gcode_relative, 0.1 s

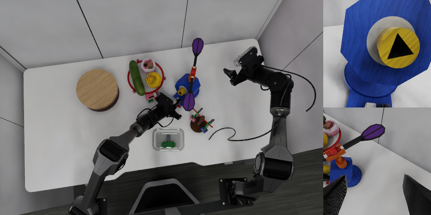R 455 -320 317, 65 37 -67, 55 -83 7, 69. L 422 -125 36, 45 -75 -48, -79 -59 18, 0. Camera 65 2 1257, 27 -3 -96, -13 -99 0

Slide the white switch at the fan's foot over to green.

T1 G91 G1 X0.0 Y0.0 Z0.0 A0.0 B0.0 C0.0 S69.5
T2 G91 G1 X2.2 Y1.9 Z-0.1
